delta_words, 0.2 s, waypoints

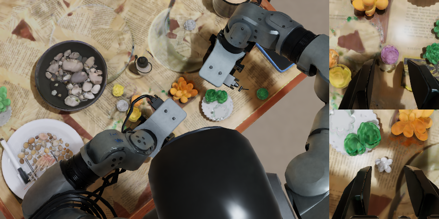R 106 866 215, -23 92 -31, -83 -2 56, 36. L -2 880 95, 33 89 33, 71 -1 -70, 38. Camera 913, 0 99 15, 100 0 0

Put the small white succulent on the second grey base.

R down 3 away 1 tipaway 3 ccw 11 tipright 2 open 1 L right 0 tipaway 0 close 1
